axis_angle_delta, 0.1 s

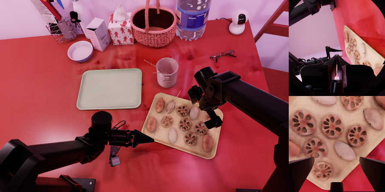R 323 -138 65, 6 13 -99, 90 43 11, 87. L 191 46 115, 2 -97 -24, 22 23 -95, 1. Camera 2 -4 778, 48 11 -87, 7 -99 -9

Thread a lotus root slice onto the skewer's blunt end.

right position: -2.7 -1.3 -0.3; rotation: -0.15 0.18 -0.97 19.0; gripper: 8.8
left position: -0.8 1.2 -2.0; rotation: 0.51 -0.54 -0.67 8.6; gripper: 0.0
